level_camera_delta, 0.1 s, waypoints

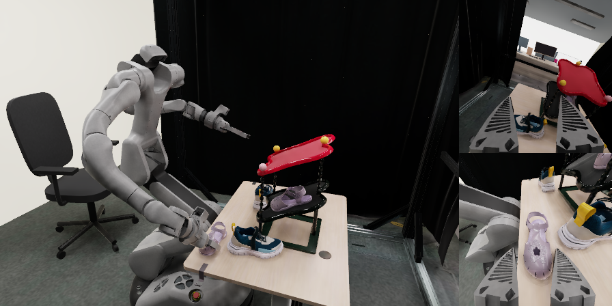R -93 762 997, 25 74 63, 89 9 -45, 101. L 90 440 1465, 89 35 -30, -19 -31 -93, 119. Camera 786, 0 34 94, 100 0 0

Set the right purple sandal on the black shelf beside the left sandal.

R503500500502500499493
